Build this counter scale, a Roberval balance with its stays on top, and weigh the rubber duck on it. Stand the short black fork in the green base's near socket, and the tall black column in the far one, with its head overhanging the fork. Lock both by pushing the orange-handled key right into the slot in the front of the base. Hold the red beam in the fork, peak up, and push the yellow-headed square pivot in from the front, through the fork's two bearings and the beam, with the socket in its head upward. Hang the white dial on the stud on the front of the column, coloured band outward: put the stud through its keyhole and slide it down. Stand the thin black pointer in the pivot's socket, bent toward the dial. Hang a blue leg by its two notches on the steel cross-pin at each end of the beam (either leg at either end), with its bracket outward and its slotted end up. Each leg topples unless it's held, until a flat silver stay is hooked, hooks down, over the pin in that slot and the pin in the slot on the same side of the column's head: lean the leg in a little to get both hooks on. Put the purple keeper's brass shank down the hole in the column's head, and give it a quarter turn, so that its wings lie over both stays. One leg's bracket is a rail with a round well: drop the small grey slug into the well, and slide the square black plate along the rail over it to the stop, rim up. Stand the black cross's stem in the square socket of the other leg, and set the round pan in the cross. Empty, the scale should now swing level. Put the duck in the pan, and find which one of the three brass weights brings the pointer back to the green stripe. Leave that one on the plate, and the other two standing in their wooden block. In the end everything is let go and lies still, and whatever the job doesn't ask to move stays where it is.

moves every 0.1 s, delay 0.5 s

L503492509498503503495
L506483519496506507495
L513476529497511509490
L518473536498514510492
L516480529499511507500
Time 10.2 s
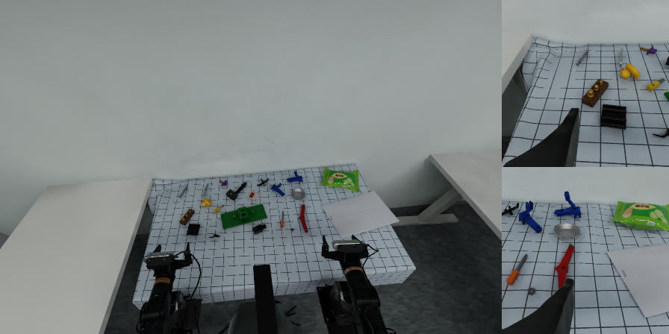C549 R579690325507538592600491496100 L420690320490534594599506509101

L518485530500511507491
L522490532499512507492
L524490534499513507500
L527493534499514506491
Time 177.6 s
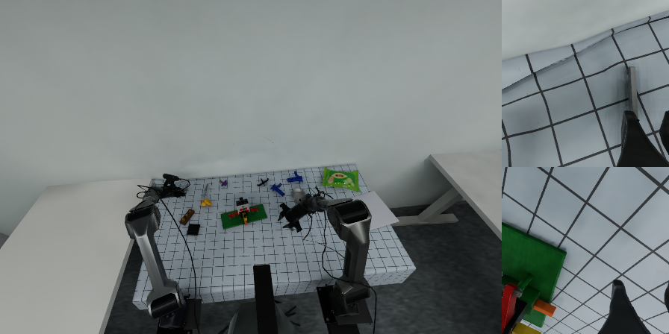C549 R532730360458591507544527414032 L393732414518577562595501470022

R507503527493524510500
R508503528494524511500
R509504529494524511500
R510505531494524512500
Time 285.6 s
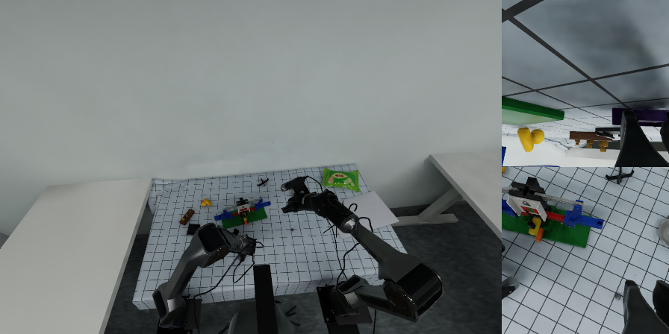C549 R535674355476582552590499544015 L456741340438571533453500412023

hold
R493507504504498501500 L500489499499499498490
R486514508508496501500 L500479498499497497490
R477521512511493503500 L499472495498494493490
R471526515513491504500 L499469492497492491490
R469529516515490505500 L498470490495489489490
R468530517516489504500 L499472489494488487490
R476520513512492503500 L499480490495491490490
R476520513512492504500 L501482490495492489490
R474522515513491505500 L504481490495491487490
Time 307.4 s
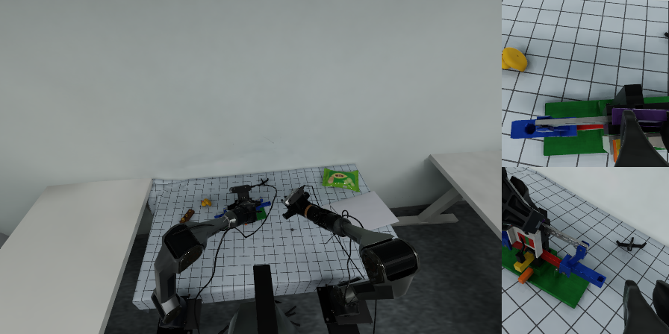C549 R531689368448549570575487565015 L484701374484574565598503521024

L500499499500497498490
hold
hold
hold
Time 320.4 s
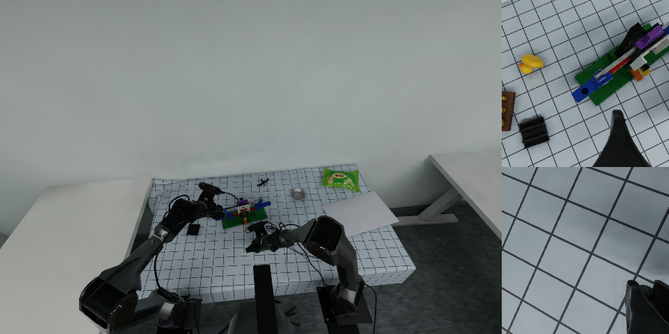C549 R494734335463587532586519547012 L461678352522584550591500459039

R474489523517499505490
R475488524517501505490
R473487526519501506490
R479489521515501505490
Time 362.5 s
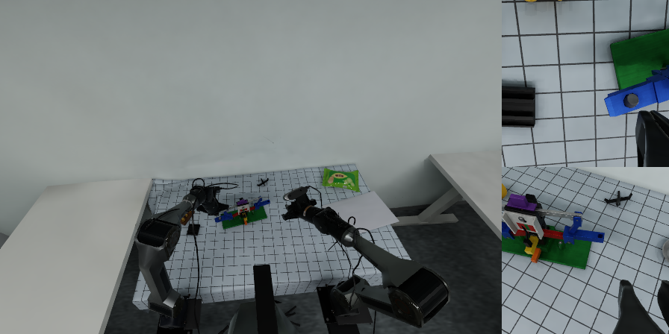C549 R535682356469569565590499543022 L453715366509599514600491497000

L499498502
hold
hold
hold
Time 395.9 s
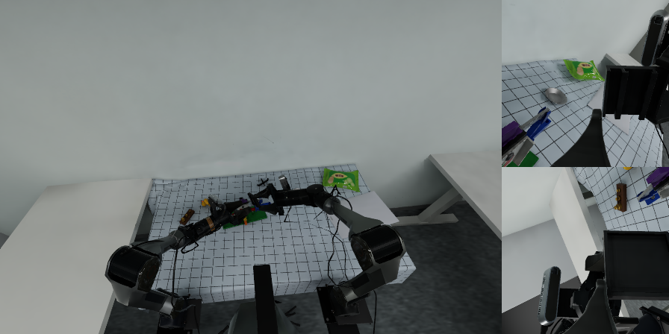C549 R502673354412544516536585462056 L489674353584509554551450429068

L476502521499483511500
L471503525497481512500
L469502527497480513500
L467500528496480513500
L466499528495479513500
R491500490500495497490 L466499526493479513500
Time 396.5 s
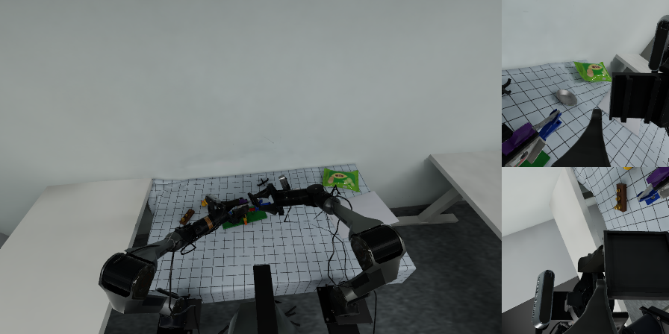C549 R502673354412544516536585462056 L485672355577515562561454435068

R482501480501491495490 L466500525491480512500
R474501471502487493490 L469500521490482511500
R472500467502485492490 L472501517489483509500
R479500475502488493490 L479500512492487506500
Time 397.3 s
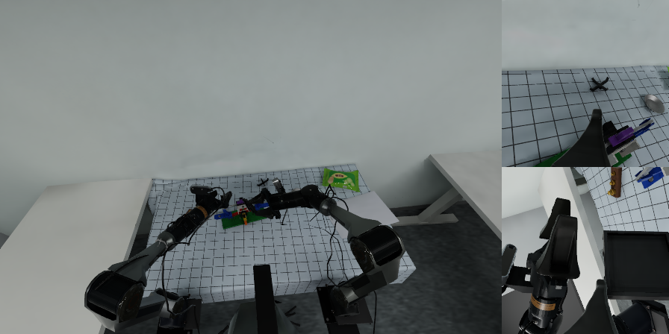C549 R495674345413549505546583468056 L463673370538542582591469473068

R481509471505487487490 L486506505484489506500
R486507479504490490490 L490507503487492505500
R488511481505490488490 L492508501486492505500
R487516482506490486490 L492508501484492505500
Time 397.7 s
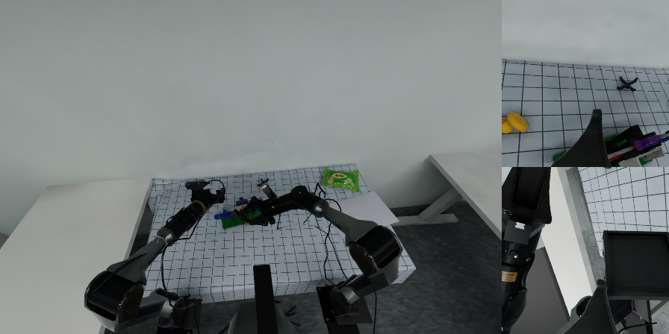C549 R488675334419558492558579480056 L456672372523552582595471491068

R485521482508489483490 L494508500480491505500
R486524485510490481490 L496508498478491504500
R487526494512492481490 L501510497476492504500
R487527500514494481490 L505510497476494504500
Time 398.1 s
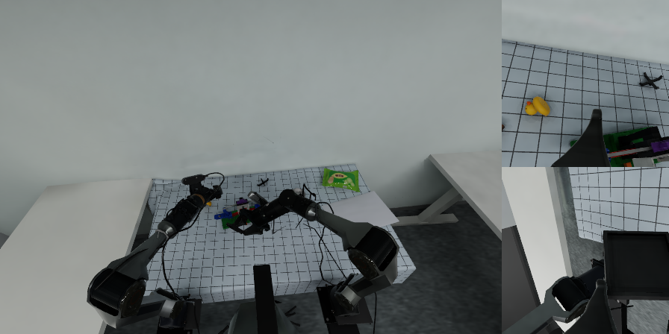C549 R484676326426566486567574492056 L452673373514562577597474503068

R486527508516496482490 L510511497475495503500
R485527514517498483490 L513511496475496503500
R482526521519499484490 L511509495481498502500
R480525526520500486490 L508507494489501501500
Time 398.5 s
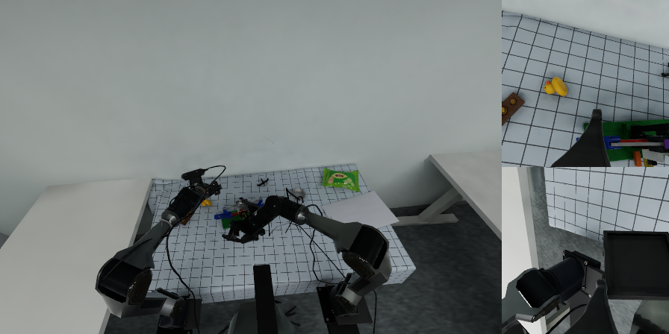C549 R480683319442580484580560510056 L449674375503577564596480519068

R477523531522501488490 L505504495494502501500
R475522534523502489490 L504503497497502501500
R472521536523503492490 L504503498497501501500
R471520536522503494490 L504503498
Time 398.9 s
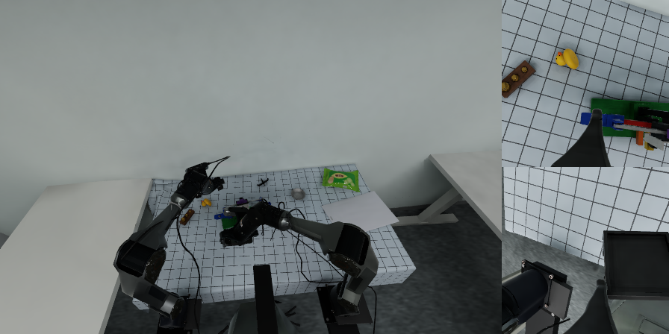C549 R475691321459591497588540524056 L452676375498590544594487530068

R477514529517502496490 L503502498
R477514528516502498490 L502501498
R474515530517502498490
R474514529517502499490
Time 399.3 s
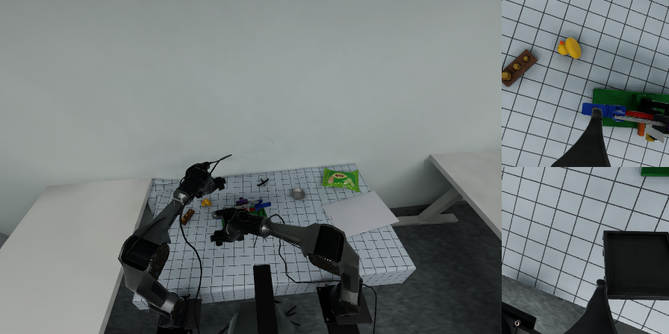C549 R467699329472594519592521532056 L452677375498591542595488530068

R473516529517502500490
R472517529518501501490
R471517528517501501490
R471520527517500501490
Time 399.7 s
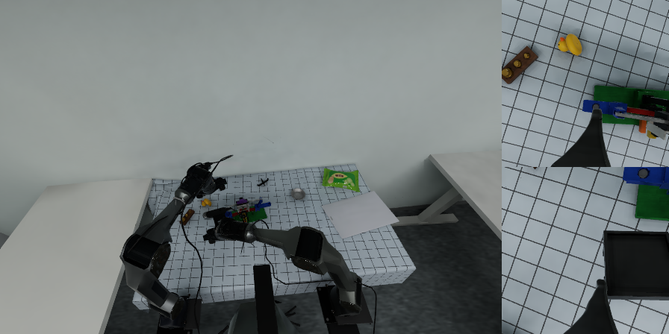C549 R460705338476590536593511534056 L453678374498592540595489530068

R472521527516500502490
R476518523514500502490
R479516520512500502490
R482513517511500503490
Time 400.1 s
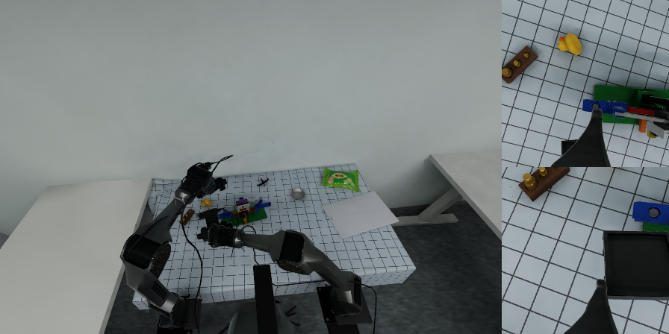C549 R450713347477581554594503535056 L453678374498592540595489530068

R485511514509500503490
R488507511507500502490
R492506509506500502490
R495505508505500502490
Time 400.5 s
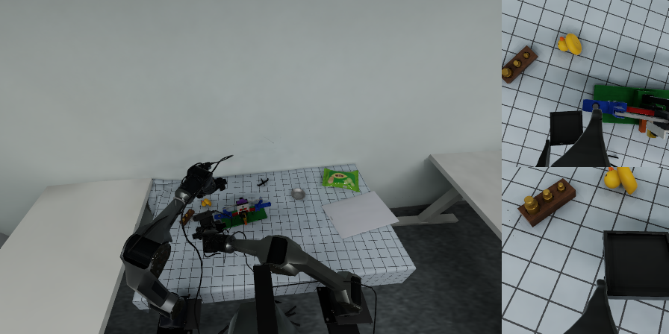C549 R444720353477574563594499535056 L453678374498592540595489530068

R496505507505500502490
R496503506504499502490
R500503505503499501490
R503503504
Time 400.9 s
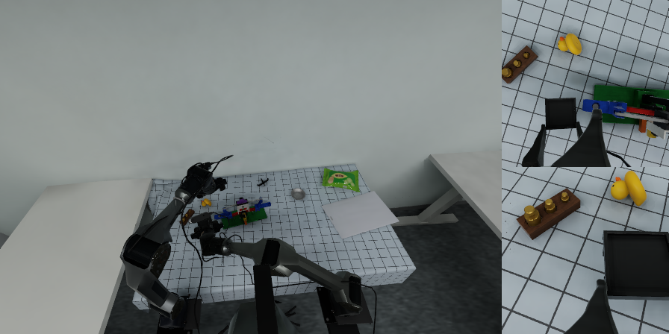C549 R441724356476569568594498535056 L453678374498592540595489530068

R505504503
R505501504
R502496505502501502490
R501494506502501502490
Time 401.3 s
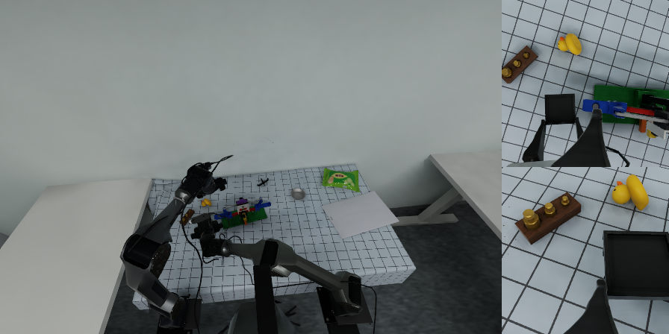C549 R440726357474567570593498536056 L453678374498592540595489530068

R500494506
R500494506
R500495506
R500495506
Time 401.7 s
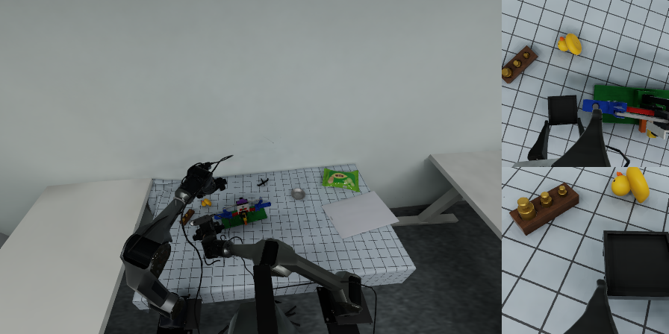C549 R442728356475567570593497536056 L453678374498592540595489530068

R500495505
R500496504
R500497502
hold
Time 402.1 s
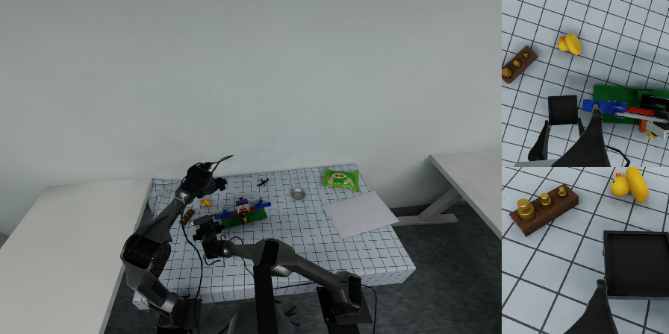C549 R442728357475567570593498536056 L453678374498592540595489530068

hold
hold
hold
hold
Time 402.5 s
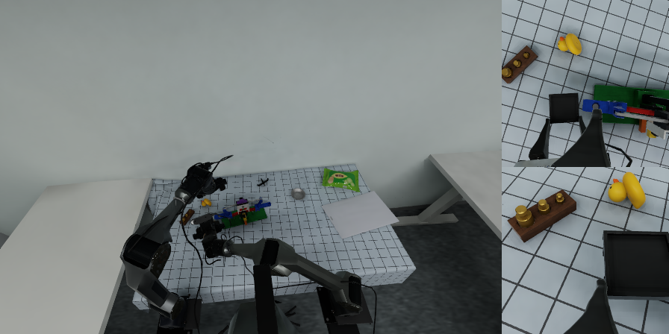C549 R442727358474566571594498535056 L453678374498592540595489530068

R502500500
R503500500501499501490
R504500501
R504501503
R504501504
R503501504
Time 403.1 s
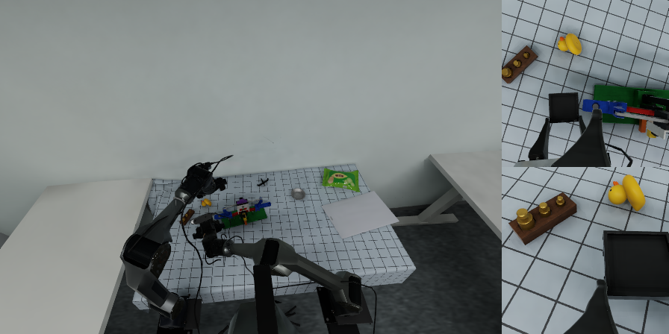C549 R442727358474565571594499535056 L453678374498592540595489530068

R503502504
R503502504
R504502503
R505502502
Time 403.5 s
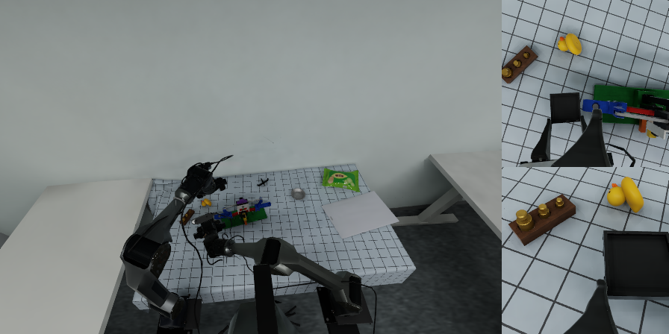C549 R443726359473564571593499536056 L453678374498592540595489530068

R506502501
R506502500
R504501500
R503501500
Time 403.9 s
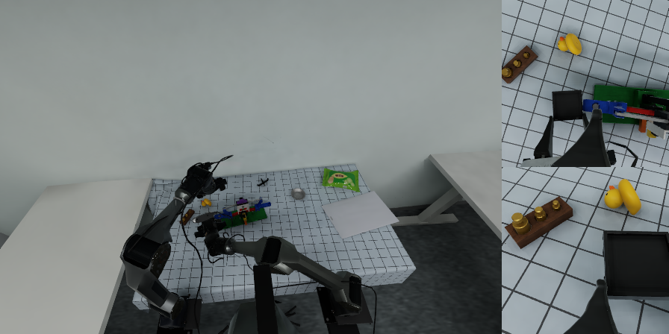C549 R443726360472564571593500536056 L453678374498592540595489530068

R502501500
R502501500
R501502500
hold
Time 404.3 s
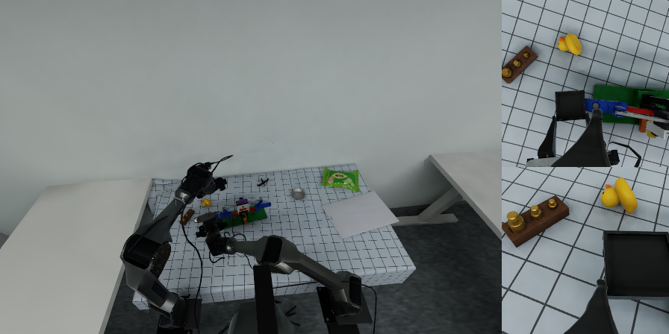C549 R445727360473564571593499536056 L453678374498592540595489530068

R501501501500505499490
R500501502499509499490
R500501502499513499490
R501503500499515497490
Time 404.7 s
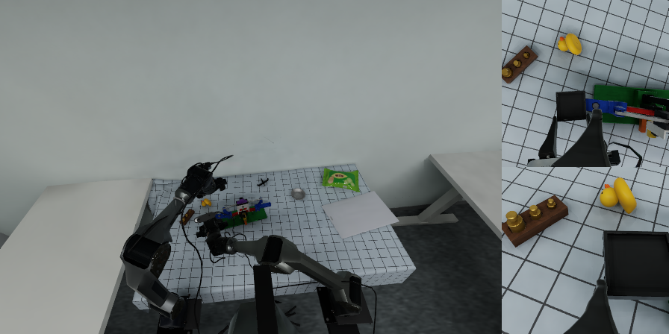C549 R445726360473564572593500536056 L453678374498592540595489530068

R505505498499511497490
R509505497499506497490
R508505496499502497490
R509504497
R509501499
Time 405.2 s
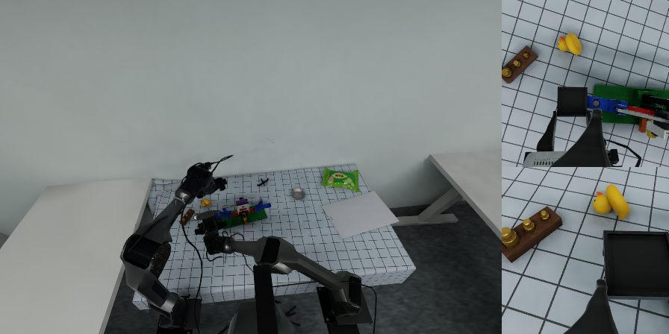C549 R444725362480564574597502525056 L453678374498592540595489530068

R507500500
R507501501
R507501501
R506501501
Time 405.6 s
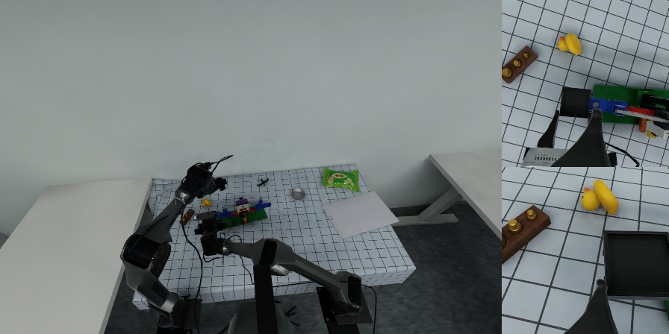C549 R447727361485565574598499521056 L453678374498592540595489530068

R506501501
R508501501
R507501501
R507501501
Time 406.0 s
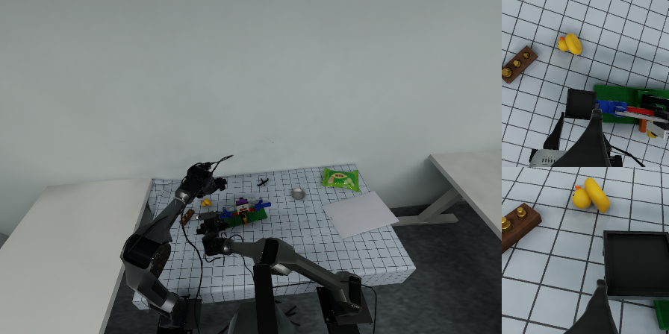C549 R449727362486565575598498520056 L453678374498592540595489530068

R507501502
R506501501
R507501501
R508501501
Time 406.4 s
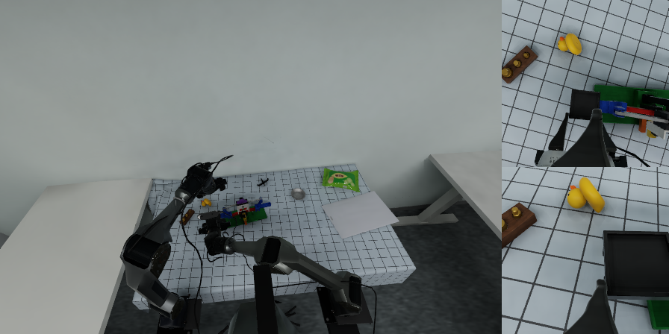C549 R451727362485565574598498521056 L453678374498592540595489530068

R506501501
R506501502
R506501501
R505501501
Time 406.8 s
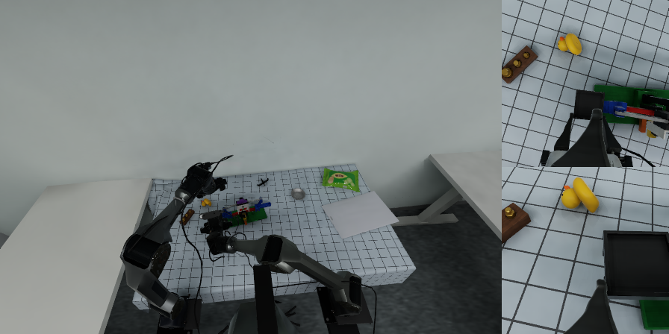C549 R453726363485565574598498521056 L453678374498592540595489530068

R503501501
hold
hold
hold
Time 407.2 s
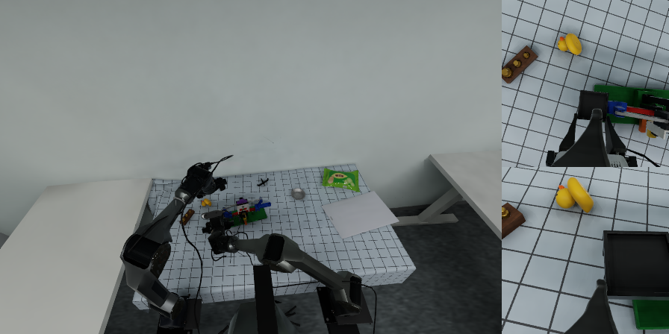C549 R455726363485565574598499521056 L453678374498592540595489530068

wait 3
R501501500500501500514 L488500496502497499500
R501501500500501500513 L475500492504494499500
R502494492500500500511 L464499489506491498500
R503487485 L457497489507488498500
R502487485 L465496493506490498500
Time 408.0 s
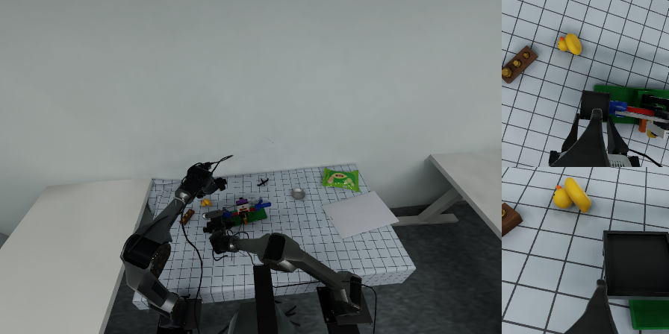C549 R455726363485565574598499521056 L453678374498592540595489530068

R502482486 L465496493507491499500
R504480487 L461496491508490499500
R505480489 L461497491507490499500
R508475493501500500500 L459496490507489500500
